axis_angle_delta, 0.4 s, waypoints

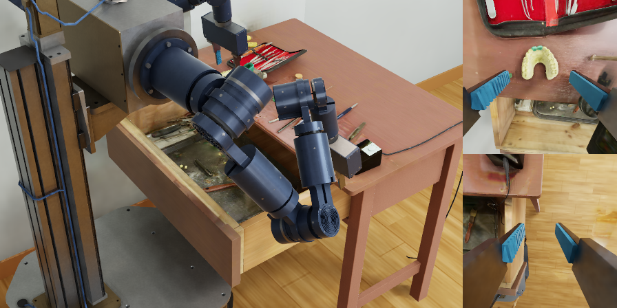R 387 -422 83, 30 2 -95, -2 -100 -3, 42. L 582 208 54, 13 1 -99, 2 -100 -1, 83. Base. Camera -698 -1294 1185, 52 61 -60, 76 -65 0

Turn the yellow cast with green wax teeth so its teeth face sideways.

right position: 0.0 -0.2 0.0; rotation: -0.74 -0.15 0.66 0.5; gripper: 2.0
left position: 0.7 -0.4 -1.4; rotation: -0.58 -0.15 -0.80 0.8; gripper: 8.1
base: 0.0 0.0 0.0
